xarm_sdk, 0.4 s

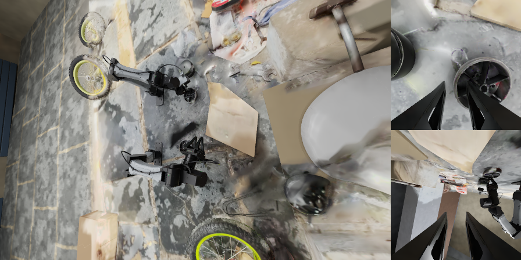R 461 -144 246, 19 91 -38, -97 11 -23, 35. L 276 228 45, 33 15 -93, 43 -90 1, 40. Camera 734 -173 842, -44 11 -89, 90 1 -44
right.set_servo_cartesian([461.2, -144.5, 246.1, -149.1, 63.9, -68.5])
right.set_gripper_position(303)
left.set_servo_cartesian([275.8, 227.8, 44.9, 179.4, -21.1, 25.6])
left.set_gripper_position(347)

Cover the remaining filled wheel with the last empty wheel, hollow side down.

right.set_servo_cartesian([461.2, -144.4, 246.2, -148.9, 64.0, -68.2])
right.set_gripper_position(310)
left.set_servo_cartesian([272.7, 228.3, 36.7, 179.9, -20.0, 24.9])
left.set_gripper_position(343)
